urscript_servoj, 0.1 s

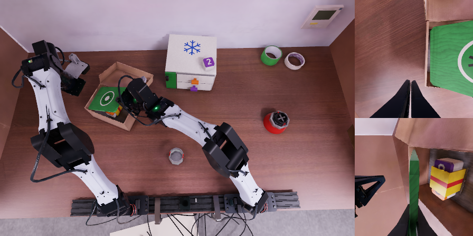R joints 47 129 103 -4 -16 82, 392 259 165, 36 80 -48, -21 -43 -88, 6. L joints 21 124 124 -77 4 46, 437 418 180, 25 3 -97, -40 -91 -13, 3. Camera 29 34 894, 36 -1 -93, -2 -100 0
servoj([0.8272, 2.2594, 1.8044, -0.0660, -0.2708, 1.4349]) # right
rq_move(239) # right
servoj([0.3720, 2.1557, 2.1658, -1.3381, 0.0626, 0.8107]) # left
rq_move(248) # left

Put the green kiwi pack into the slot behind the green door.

servoj([0.8033, 2.1568, 1.8018, -0.1016, -0.2992, 1.3679]) # right
rq_move(255) # right
servoj([0.3774, 2.0363, 2.0691, -1.2881, 0.1767, 0.8859]) # left
rq_move(214) # left
